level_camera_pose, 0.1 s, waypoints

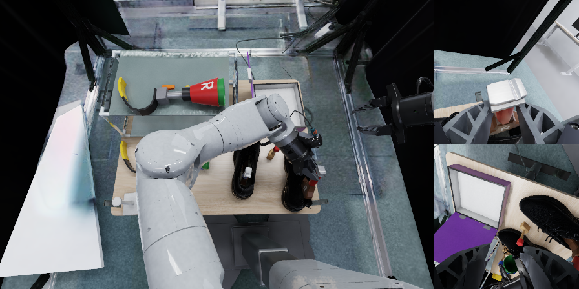R 400 518 249, -49 85 20, 20 33 -92, 41. L 303 612 107, 66 47 -59, -37 -48 -80, 22. Camera 792, 0 95 32, 100 0 0
R600630312451585520520533408041 L576653277566547441463452420022

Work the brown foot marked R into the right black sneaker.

R600630312452585520520533408042 L575656273567553448462465415000
